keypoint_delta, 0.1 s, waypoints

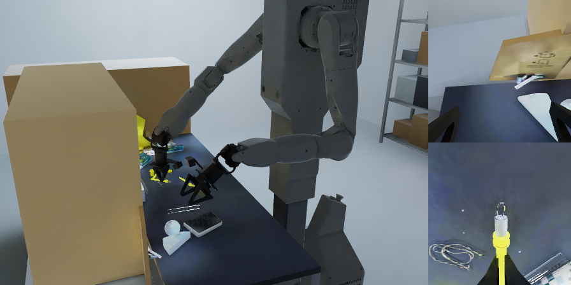R -247 820 1739, 0 100 -1, -42 -1 -91, 5. L -89 644 1224, -72 59 -35, -34 14 93, 89. Base. Camera 869, 0 34 94, 100 0 0

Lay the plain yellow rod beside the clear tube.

R495498504498500499502501509 L500500500 B500499499
